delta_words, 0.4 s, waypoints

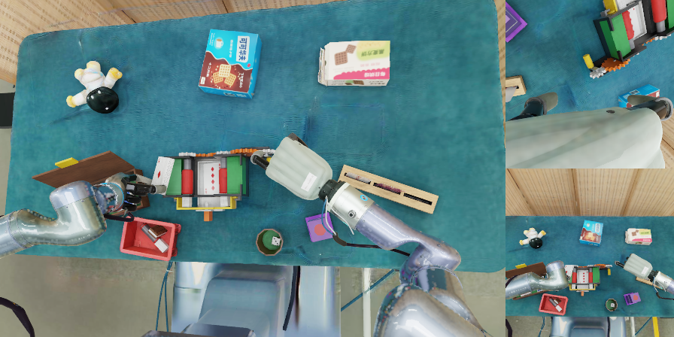R -64 684 80, -28 95 17, -86 -32 39, 88, tips -10 82 135, -18 160 138, -25 92 89, -46 87 89, -60 89 72. L -377 746 41, 66 65 38, -75 62 25, 56, tips 29 89 122, 48 144 135, 43 85 81, 56 87 66, 71 88 55. Camera 906, -19 98 10, 98 19 0

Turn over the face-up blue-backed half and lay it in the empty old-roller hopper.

R left 3 up 7 near 1 tipnear 10 cw 9 tipleft 12 close 3m500500500 L right 37 up 10 away 25 tipaway 6 cw 10 tipright 15 close 16t500500500i500500500
